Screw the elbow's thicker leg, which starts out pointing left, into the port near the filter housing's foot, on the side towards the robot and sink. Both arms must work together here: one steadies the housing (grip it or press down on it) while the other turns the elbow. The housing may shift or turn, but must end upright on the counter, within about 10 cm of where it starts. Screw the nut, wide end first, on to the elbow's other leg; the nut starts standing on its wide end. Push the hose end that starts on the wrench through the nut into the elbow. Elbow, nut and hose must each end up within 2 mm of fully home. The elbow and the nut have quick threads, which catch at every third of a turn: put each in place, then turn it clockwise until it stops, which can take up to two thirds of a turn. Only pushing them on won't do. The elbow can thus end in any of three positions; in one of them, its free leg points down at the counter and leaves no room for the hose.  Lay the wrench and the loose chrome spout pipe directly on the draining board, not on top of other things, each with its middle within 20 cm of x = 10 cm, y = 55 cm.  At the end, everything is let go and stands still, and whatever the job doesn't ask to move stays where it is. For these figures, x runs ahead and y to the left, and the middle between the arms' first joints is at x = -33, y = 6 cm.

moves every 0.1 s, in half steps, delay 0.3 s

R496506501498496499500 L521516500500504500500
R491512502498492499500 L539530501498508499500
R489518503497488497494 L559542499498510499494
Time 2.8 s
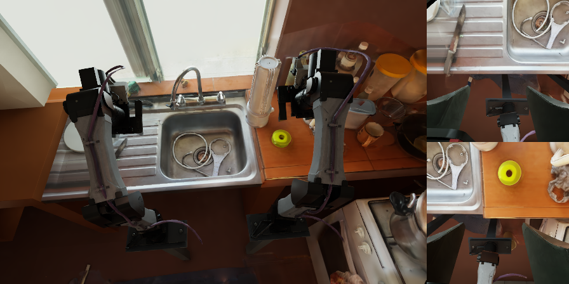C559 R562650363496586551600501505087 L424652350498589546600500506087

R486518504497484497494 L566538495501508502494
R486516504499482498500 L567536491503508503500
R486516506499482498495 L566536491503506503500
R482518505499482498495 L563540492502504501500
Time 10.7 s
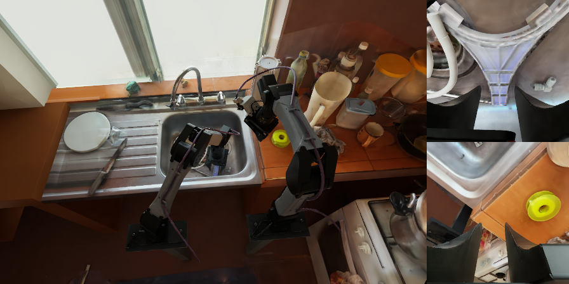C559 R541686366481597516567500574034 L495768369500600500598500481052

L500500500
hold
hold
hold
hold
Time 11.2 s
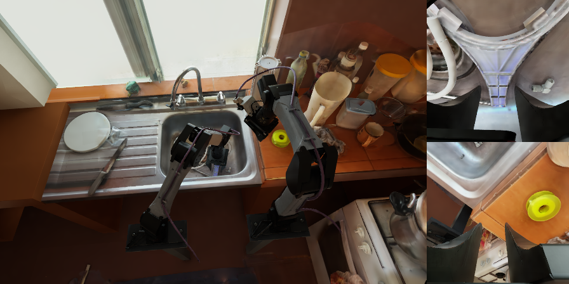C559 R541686366481597516567500574034 L496768370501600500598499481052

L499500498500500500460
L499500498500500500460
L499500498500500500466
L499500498500500500472
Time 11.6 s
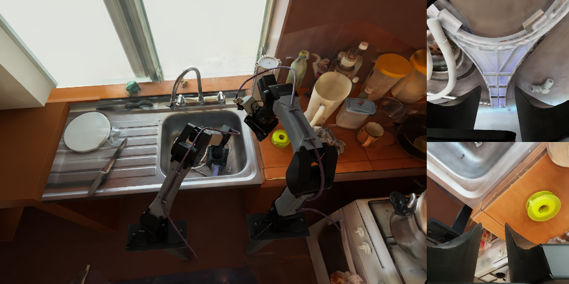C559 R541686366481597516567500574034 L496768370501600501598499481043

L499500498500500500472
L499500498499500502472
L497500497
hold
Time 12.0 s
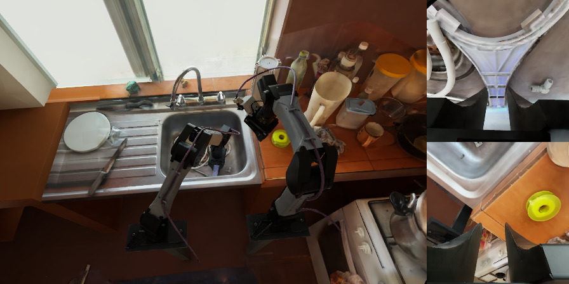C559 R541686366481597516567500574034 L496768370501600500598499481029

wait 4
L502486499
L507472498
L507444498
L507416496
L510410503506500495490
L511394512511500493490
L506386508511500493490
L498380501511500493490
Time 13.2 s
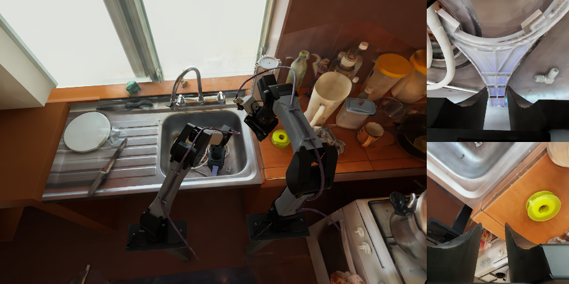C559 R541686366481597516567500574034 L494764366498600495598501481029

L500404506511500493490
L499406504511500493490
L494404498508500494490
L490390491507500496490
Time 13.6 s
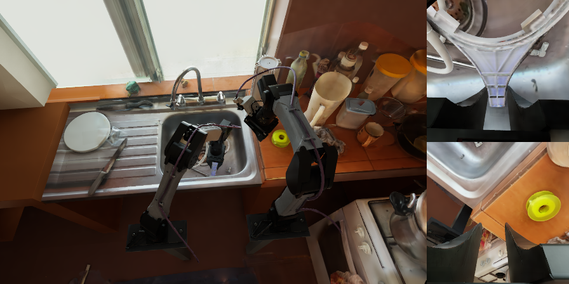C559 R541686366481597516567500574034 L494751365499600497598500481029

L497406503510500495490
L495406503511500493490
L489404497508500494490
L483396493508500494490
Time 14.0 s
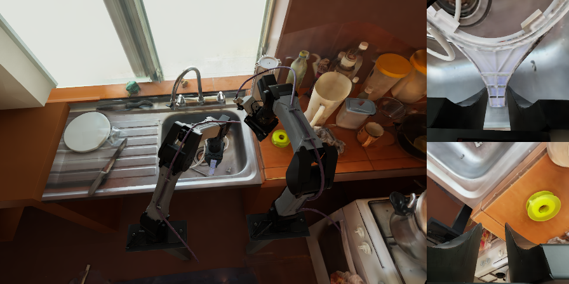C559 R541686366481597516567500574034 L492739363499600496598501481029

L469398493512498493490
L450410491512496493490
L443430489508496494490
R492510500499496498500 L430452489507498496490
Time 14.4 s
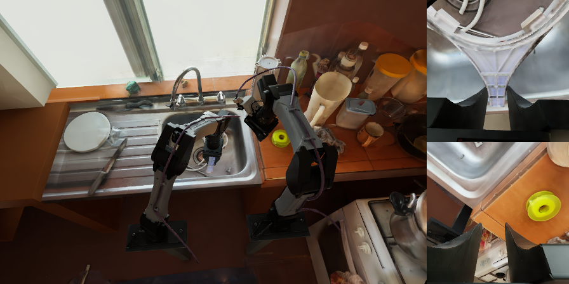C559 R541686366481597516567500574034 L491728360499600496598501481029

R481518501499494498500 L423466485505498497490
R473526498497492497500 L412472482
R483524493495496496500 L437472493507500496490
R478536491492494493500 L439472494510500495490
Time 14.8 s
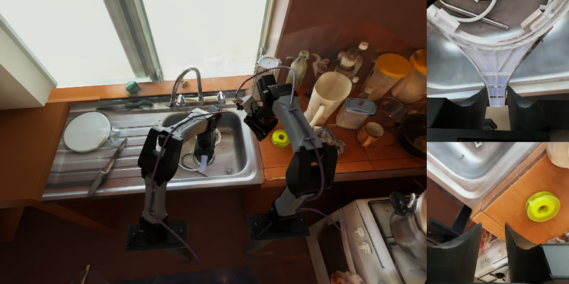C559 R540686367481597517566499575034 L481720357500600497599500485029

R469544493492492491500 L433476492510502495490
R457556491490490491500 L414476487509500497490
R472544487490494493500 L437478495509500497490
R472542489492496493500 L437480502509500497490
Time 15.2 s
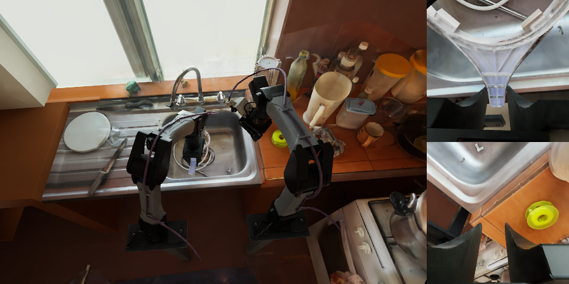C559 R535689368482597517561498579034 L470719353499600496599500488029

R467544492494494492500 L429482508509500497490
R457554491492490491500 L412484507509498498490
R456560487489490488500 L409484516509498498490
R460558488489490488500 L413486524509498498490
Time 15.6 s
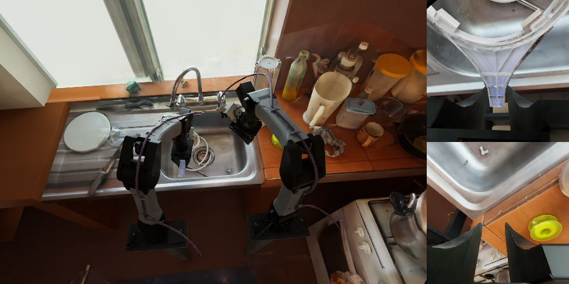C559 R528695368484598514555497583034 L459718352500600496600500491029

R459556490491490489500 L414486530509498498490
R475540492494494492500 L439486530509500498490
R475538492494494492500 L438488538508500500490
R470540495495494490500 L431494542506500500490
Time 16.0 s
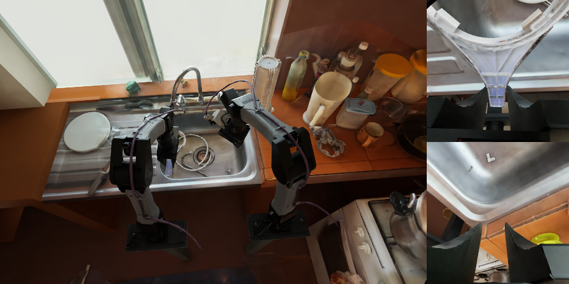C559 R519703368488599509548498588034 L444718353501600496600499497029

R459548496495490490500 L416496543504496501490
R468534501498494493500 L435496535
R471528506499494496500 L435494535506498502490
R469530512501492496500 L428494537506498502490
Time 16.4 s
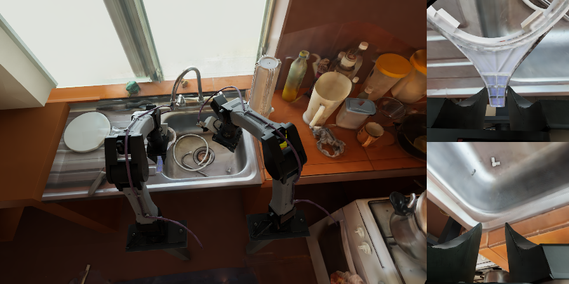C559 R513711367492600505542499591034 L434718357501600497600499500029

R463542512500490494500 L411496544506494502490
R475530507500492494500 L434496532
R479538508501492496500 L439506530
R477550514503492497500 L437516529504500501490
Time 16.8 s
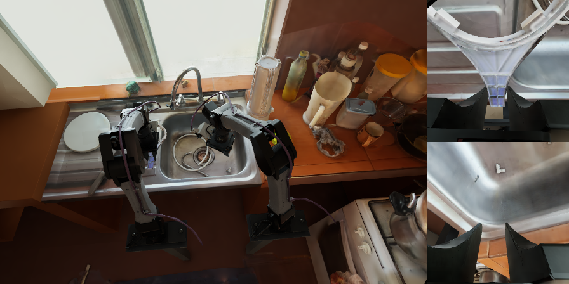C559 R508718366495600502536500593034 L423719361501600498600499505029

R483548509501494496500 L442514526
R492562500497494495500 L452520519
R498568501499494498500 L462524522506504502490
R506564494495496494500 L468520524508504502490
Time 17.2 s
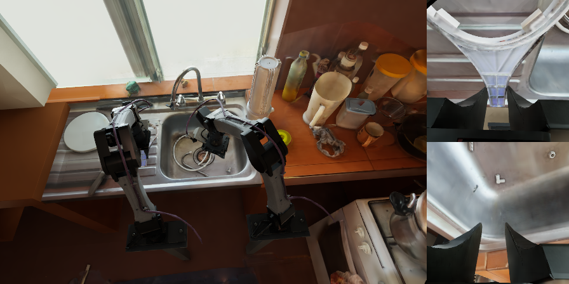C559 R504726367497600502532499595034 L414722365502600497600499507029

R520576483490496491495 L472518517506502502490
R521584486494496492495 L476514516508502502490
R521576487494496492500 L481512515506502502490
R526578483492494491500 L485510508
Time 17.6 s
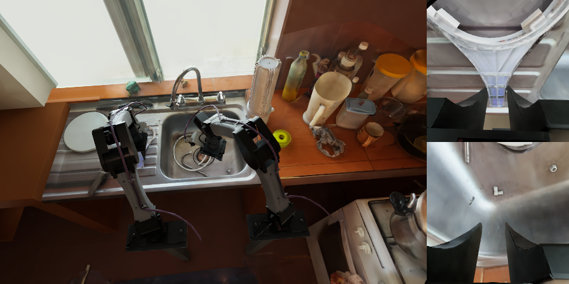C559 R501735369496600503530498595033 L410727366502600496600498507029

R525584487494494492500 L486510504
R525574487494494492500 L486508504
R526564483492496491500 L489506503
R523554486494496494500 L489504501
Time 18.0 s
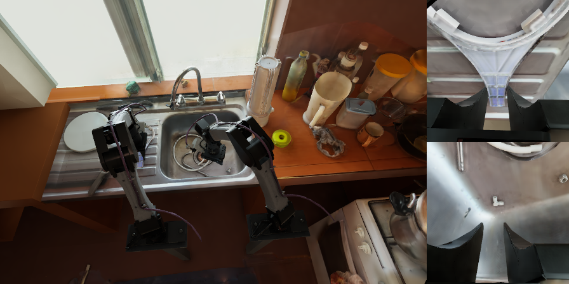C559 R502747369497600503528498596030 L409729367502600498600499507029

R518538489495498494500 L489504501502500501522
R519524485495498494500 L489504501502500501522
R517514486495500496500 L489504501502500501519
R516510490 L492504500
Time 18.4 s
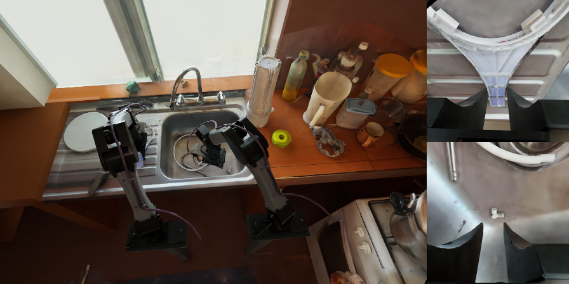C559 R503757369499600501526499597030 L409730367501600498600499507029

R514508490 L494504498
R516508490 L496502499
R514508490 L496502499
R511506493 L496502499
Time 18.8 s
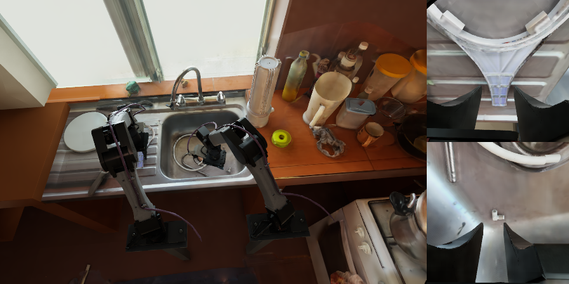C559 R503758368499600501526499597030 L408730368501600499600499507049

R507504496 L496502499
R505502497 L501492498
L506480495
L509462492
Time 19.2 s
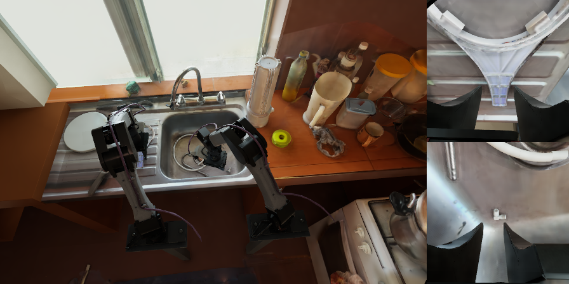C559 R504759367500600500525500597030 L408730368501600499600499507049

L511446493
L508444502506502502500
L507436512511502505500
L506430516513502506500
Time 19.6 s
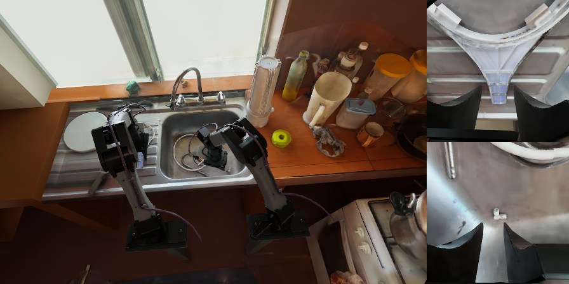C559 R505759367501600499526500597030 L409730366502600496600498507049

L505428518515500507500
L502432521517500507500
L504436522515500507500
L504444522513500504500
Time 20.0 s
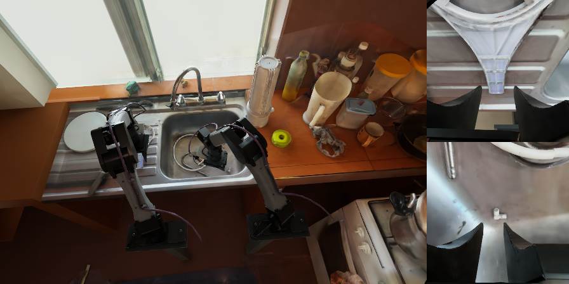C559 R505759367501600499526500597030 L410726363503600493600497507049

L504446522515500505500
L506444521515500507500
L507440519515500507500
L507442519513500506500
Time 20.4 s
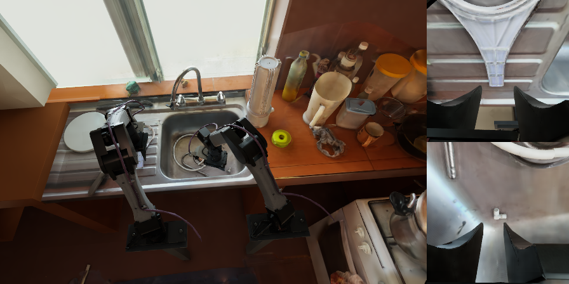C559 R505759367501600499526500597030 L410723363503600493600497507049

L506448523513500506500
L506454523515500507500
L506456523515500505500
L506458521513500504500
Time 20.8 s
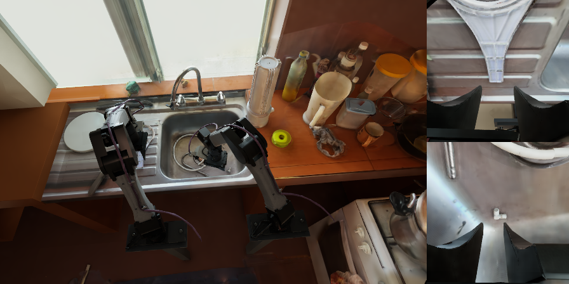C559 R505759367501600499526500597030 L410721362503600493600497507049

L507458519513500506500
L505464518511500505500
L503476511508500502500
L499492504
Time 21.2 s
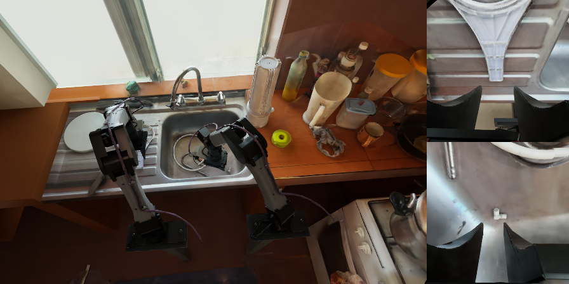C559 R505759367501600499526500597030 L410719363502600495600498506049

hold
hold
hold
hold
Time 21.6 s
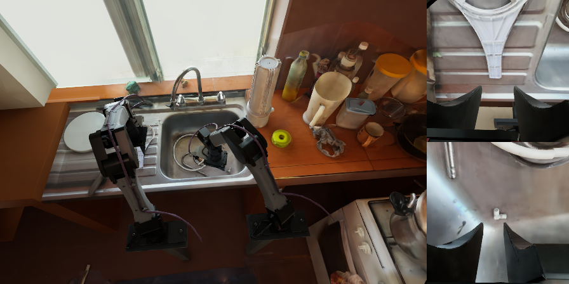C559 R505759367501600499526500597030 L411715365501600500600499506049

R501508502
R501518502
R503530503500498500500
R500532506
R500526506
R500520506
R500516508
R498512508
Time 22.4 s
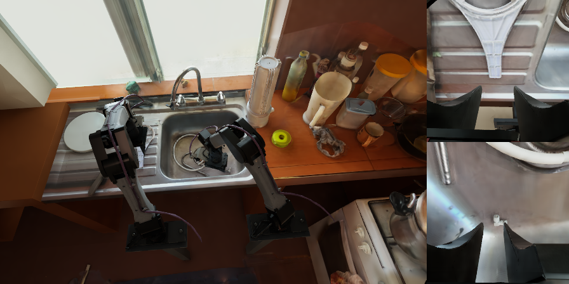C559 R506764367501600498526501597030 L411715365501600500600499506049

R503510505
R506512502
R506508502
R506506502
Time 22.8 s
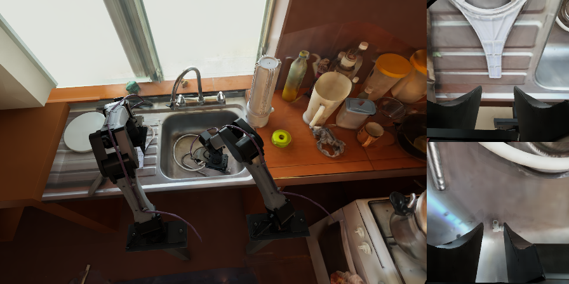C559 R506767367501600498525501597030 L411715365501600500600499506049

R503504503
R501502504
hold
R499500504
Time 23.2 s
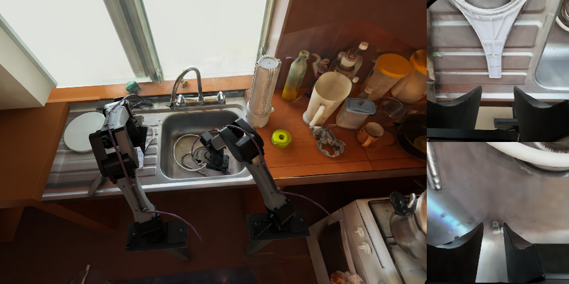C559 R507768366501600498525501597030 L411715365501600500600499506049

R498500506
hold
hold
hold
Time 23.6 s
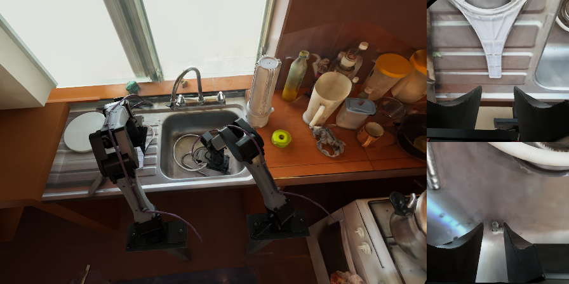C559 R508768366501600499525501597030 L411715365501600500600499506049

hold
hold
R498500501502500501470
R498500501502500501470
R501500498500500500488
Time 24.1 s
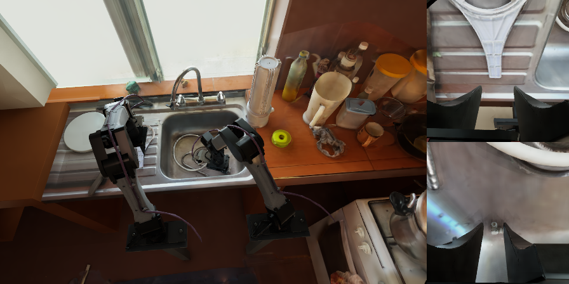C559 R508768367501600499525501597030 L411715365501600500600499506049

R501498498500500500492
R501498498500500500492
R501498498500500500492
hold
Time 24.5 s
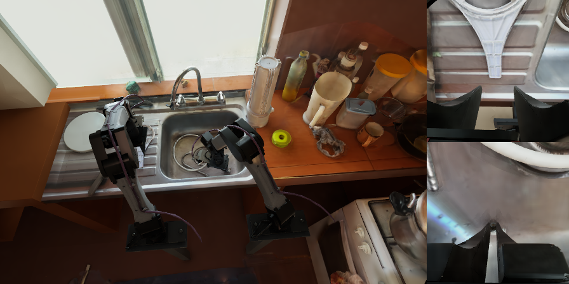C559 R507769367501600499525500597009 L411715365501600500600499506049

hold
R497482497498508499492 L507496498503506505500
R492464498496516499492 L512490495508512509500
R485436502494530500492 L521482486510522514500
R468410515496540505492 L530472478515532519500
R455414537507536511492 L522466484516528517500
R444404546510540516492 L520462483517530520494
R447396536504546514492 L519468479518532522494
R455416530504538514492 L518474476511526518500
